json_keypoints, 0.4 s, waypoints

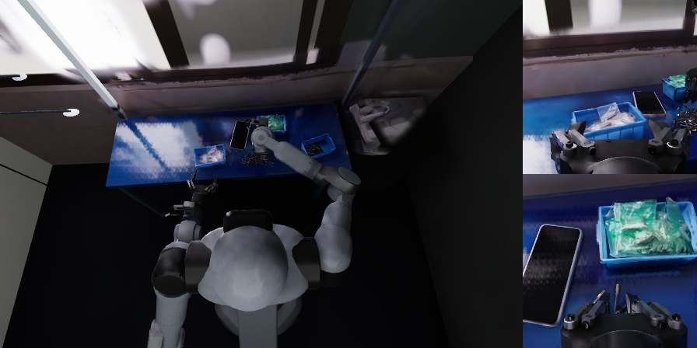R 602 -51 25, 44 -2 -90, -6 -100 0, 23. L 416 205 106, 95 -16 -25, -17 -98 -1, 90. Camera -39 -19 1201, 37 -2 -93, -4 -100 0
{"right": {"points": [550.0, -48.7, 132.8, 603.7, -30.1, 25.0, 601.2, -72.7, 24.8]}, "left": {"points": [302.1, 224.7, 136.6, 407.0, 150.9, 105.6, 426.0, 259.0, 106.6]}}

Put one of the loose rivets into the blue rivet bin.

{"right": {"points": [555.6, -47.7, 123.2, 609.4, -30.4, 15.3, 607.0, -71.1, 15.3]}}
